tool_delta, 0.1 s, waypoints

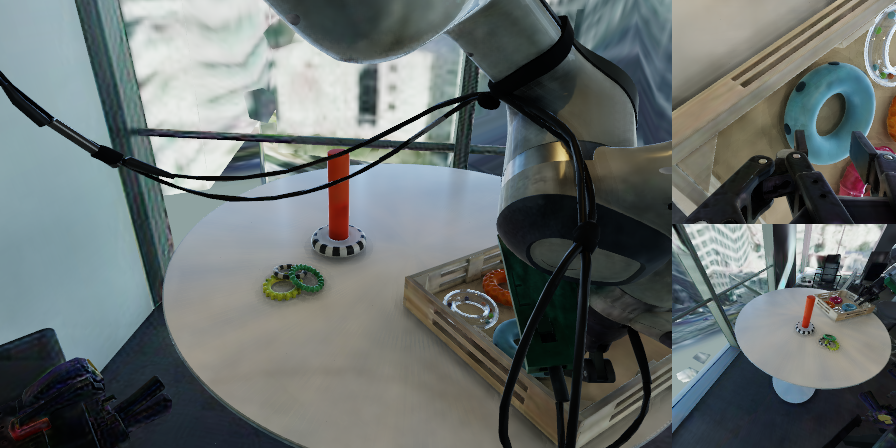R 266 396 423, 2 87 48, 1 -48 87, 38. Camera 458, 0 48 88, 100 0 0

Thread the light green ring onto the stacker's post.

R508524443500502500505
